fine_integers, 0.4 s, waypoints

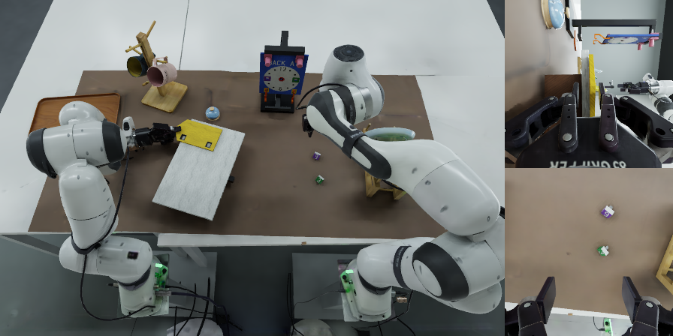R 393 -212 276, 0 0 -100, 12 -99 0, 67. L 518 308 82, 21 -98 1, -1 1 100, 30. Camera -168 -4 1145, 44 1 -90, 2 -100 0
39282,-21151,27580,-31323,-1956,-29,6650,51845,30836,8234,15579,1554,1755,3022

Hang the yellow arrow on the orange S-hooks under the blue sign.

39286,-21150,27575,-31336,-1926,-46,6602,51721,30618,8215,15607,1701,1703,3046
